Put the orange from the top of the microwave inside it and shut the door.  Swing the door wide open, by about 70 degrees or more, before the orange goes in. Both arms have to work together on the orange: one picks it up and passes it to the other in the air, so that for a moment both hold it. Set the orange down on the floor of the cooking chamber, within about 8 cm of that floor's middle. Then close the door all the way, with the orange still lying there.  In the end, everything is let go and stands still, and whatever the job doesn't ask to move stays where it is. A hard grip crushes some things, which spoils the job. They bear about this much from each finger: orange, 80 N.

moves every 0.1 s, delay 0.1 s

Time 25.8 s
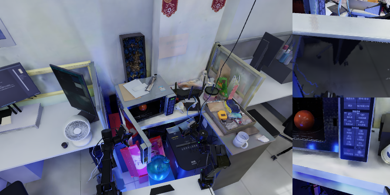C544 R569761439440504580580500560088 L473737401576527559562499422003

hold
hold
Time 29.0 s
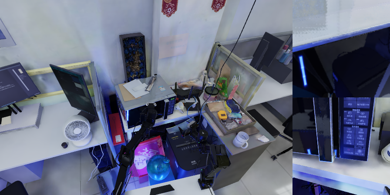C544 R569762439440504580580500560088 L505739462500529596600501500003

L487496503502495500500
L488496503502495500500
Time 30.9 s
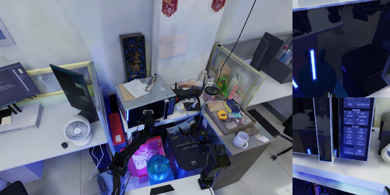C544 R569762439440504580580500560088 L498739443494527596600502506003

hold
hold
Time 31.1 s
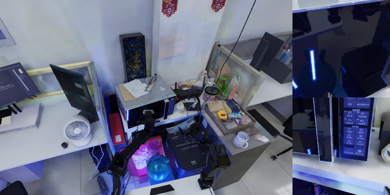C544 R569762439440504580580500560088 L499738443494527596600501506003

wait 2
L500499500500500500540
L500500500500500500540
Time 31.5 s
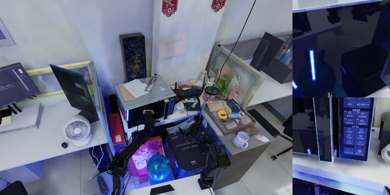C544 R569762439440504580580500560088 L499738443494527596600501506009

L500500500499500500540
L500501500499500500540
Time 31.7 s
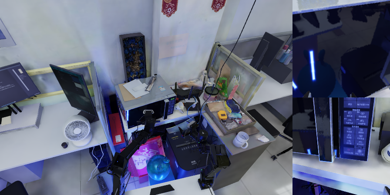C544 R569762439440504580580500560088 L499738443494527596600501506041

L500501500500500500540
L500502500500500501525
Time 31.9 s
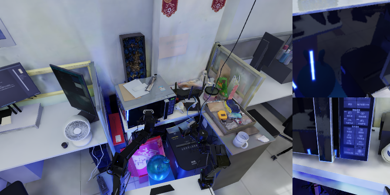C544 R569762439440504580580500560088 L499738443494527596600501506071

L500502500500500501509
hold
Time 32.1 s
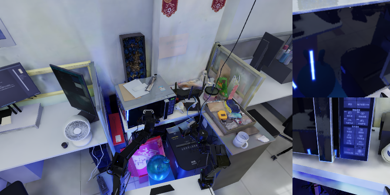C544 R569762439440504580580500560088 L499738443494527596600501506087

hold
hold
hold
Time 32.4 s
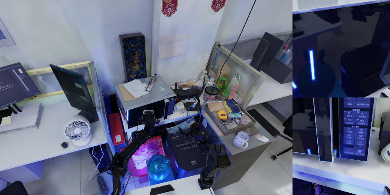C544 R569762439440504580580500560088 L499738443494527596600501506087

hold
hold
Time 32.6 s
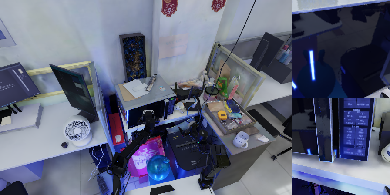C544 R569762439440504580580500560088 L499738443494527596600501505087

hold
hold
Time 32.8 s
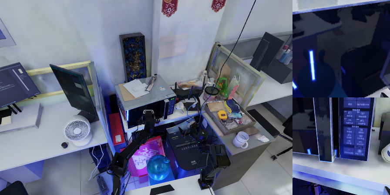C544 R569762439440504580580500560088 L499738443494527596600501505087

hold
hold
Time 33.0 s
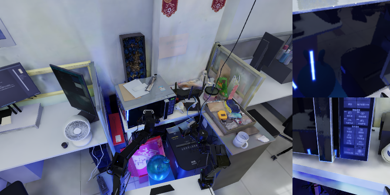C544 R569762439440504580580500560088 L499738443494527596600501506087

hold
hold
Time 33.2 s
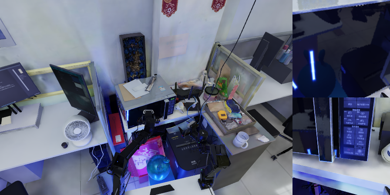C544 R569762439440504580580500560088 L499738443494527596600501506087

hold
hold
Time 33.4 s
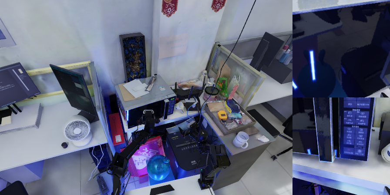C544 R569762439440504580580500560088 L499738443494527596600501506087

hold
hold
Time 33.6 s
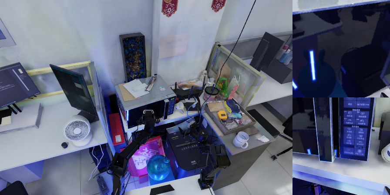C544 R569762439440504580580500560088 L499738443494527596600501506087

done
